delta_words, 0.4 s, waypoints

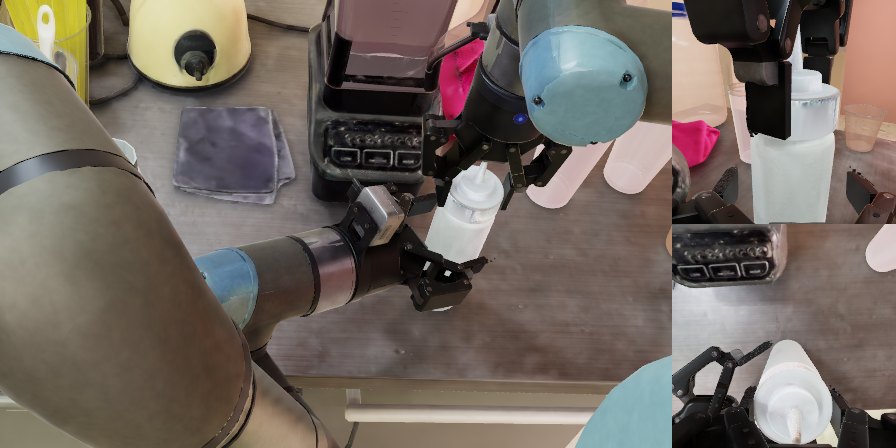R 212 606 519, 0 100 0, 100 0 -2, 59. L 212 671 520, 83 26 49, 51 1 -86, 87. Camera 801, 9 79 61, 99 -12 0

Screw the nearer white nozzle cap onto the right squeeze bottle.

R down 7 away 1 tipaway 0 close 40 L left 12 up 1 near 6 tipaway 0 open 1
